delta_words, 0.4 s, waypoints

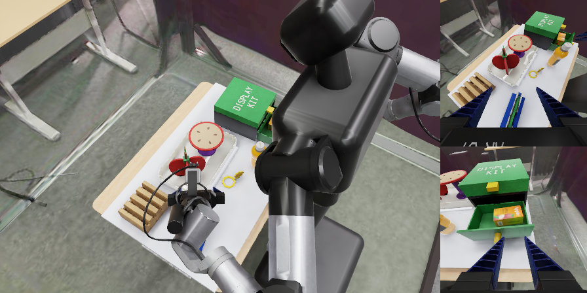R 333 1115 858, -74 53 41, 51 5 86, 45. L -72 971 475, -4 64 77, 100 0 5, 103. Camera 1182, 0 84 55, 100 0 0

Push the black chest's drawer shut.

R left 2 down 8 near 3 tipaway 3 ccw 2 tipleft 1 open 1 L right 0
